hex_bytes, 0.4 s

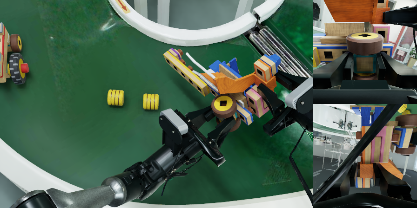R 225 729 398, -54 32 78, -79 14 -60, 30. L 148 808 366, 78 -15 60, 54 -31 -78, 31. Camera 1019, 0 90 43, 100 0 0

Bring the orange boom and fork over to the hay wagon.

80282C8067ED7E5806FFF8047FB801800800800FEA
